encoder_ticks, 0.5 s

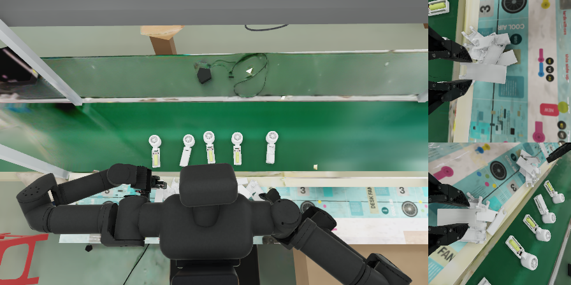R joints 99 -48 -30 -149 -20 14 12, 109 -224 90, 36 49 -79, 73 -67 -9, 36. L joints 179 88 140 -144 -53 -23 -55, 167 247 87, 4 -10 -99, -2 99 -10, 38. Camera -36 -31 1323, 33 1 -94, 0 -100 -1
3180,1501,1712,357,1825,2202,2181,36,4086,3054,3643,410,1450,1786,1418,38

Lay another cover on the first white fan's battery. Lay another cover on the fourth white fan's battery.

2902,1425,1650,264,1388,2600,2044,26,3881,3232,3569,562,1542,1683,1219,27
